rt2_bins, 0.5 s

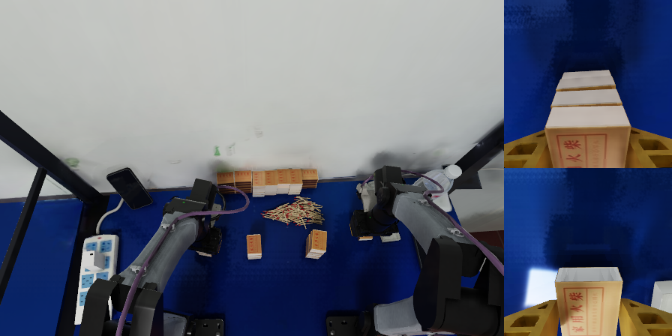R 252 -269 28, -1 1 -100, 2 -100 -1, 36. L 217 182 47, 0 1 -100, -21 -98 0, 36. Camera 23 53 846, 47 0 -88, -2 -100 -1

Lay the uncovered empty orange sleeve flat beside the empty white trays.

0 128 128 128 128 128 128 168 128 128 128 128 128 128 169
